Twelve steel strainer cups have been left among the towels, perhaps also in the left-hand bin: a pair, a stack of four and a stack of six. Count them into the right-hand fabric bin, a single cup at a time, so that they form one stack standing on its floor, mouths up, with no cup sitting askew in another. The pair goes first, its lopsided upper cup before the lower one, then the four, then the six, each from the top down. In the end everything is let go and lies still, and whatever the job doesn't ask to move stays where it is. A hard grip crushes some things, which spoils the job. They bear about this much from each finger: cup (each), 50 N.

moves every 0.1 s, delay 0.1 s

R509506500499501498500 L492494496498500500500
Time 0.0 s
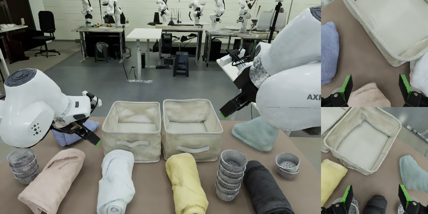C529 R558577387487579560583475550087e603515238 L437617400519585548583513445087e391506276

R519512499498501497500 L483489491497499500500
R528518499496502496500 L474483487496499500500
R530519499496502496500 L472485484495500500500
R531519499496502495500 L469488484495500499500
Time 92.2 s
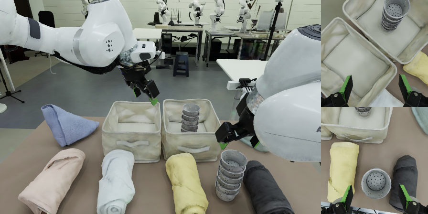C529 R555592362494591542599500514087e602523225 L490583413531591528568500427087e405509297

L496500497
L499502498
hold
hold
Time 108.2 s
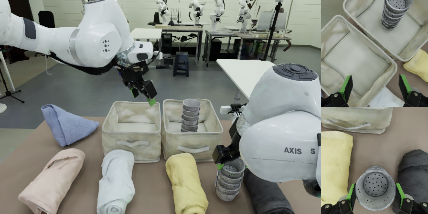C529 R555610362495594534599500514075e599516235 L488583412531591528568500427086e404508296

R495457524
R493468532499498500490
R492479532
R491484530
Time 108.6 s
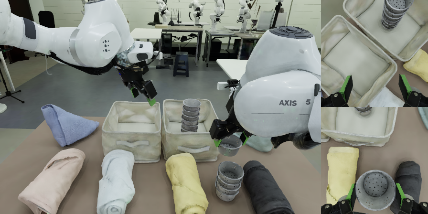C529 R552596373494594534599500516075e597513242 L488583412531591528568500427086e404508296

R491482530500498500490
R491484531
R492485532
R492485532500499500490
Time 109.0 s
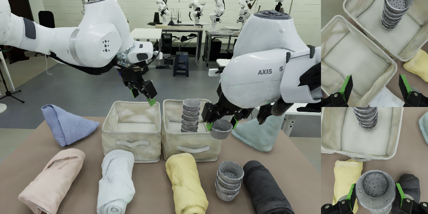C529 R549591385494594533598501517075e595509254 L488583412531591528568500427086e404508296

R491485531
R491486532500498499490
R491487532
R491487533
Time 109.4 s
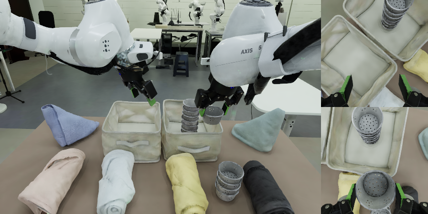C529 R545586398493594533598500519075e593507267 L488583412531591528568500427086e404508296

R492487533500499500490
R491488533
R492490530500498500490
R495492519
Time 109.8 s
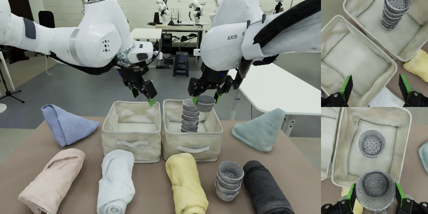C529 R541582412492594533598501521075e592507281 L488583412531591528568500427086e404508296

R497494514
R497494513
R496495515
R497496514
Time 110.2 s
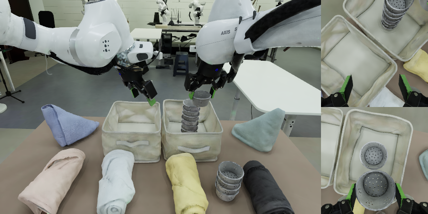C529 R538581419492594533598501522075e591508288 L488583412531591528568500427086e404508296

R498495509
R499495505
R500496504
R499497506
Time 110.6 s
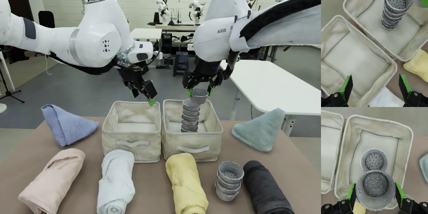C529 R537581422492594533598501522075e591509292 L488583412531591528568500427086e404508296

R499497507500499499490
R499497507
R499496505
R500496502
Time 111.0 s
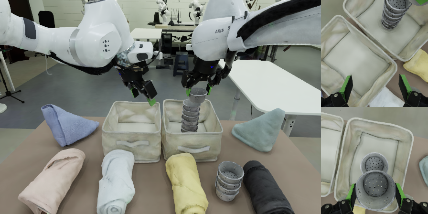C529 R537581425492594533597500523075e590510295 L488583412531591528568500427086e404508296

R501496500
R501496499
R501496499
R501496499
R501497499
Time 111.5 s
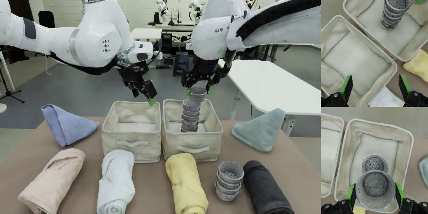C529 R537581425492594533597500523075e590510296 L488583412531591528568500427086e404508296

hold
hold
hold
R497503510
R494505520
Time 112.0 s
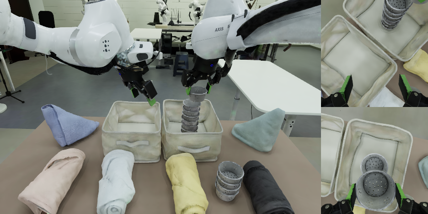C529 R537580425492594533597500523075e590511297 L488583412531591528568500427086e404508296

R492510524
R494513519
R497513508
R499512503
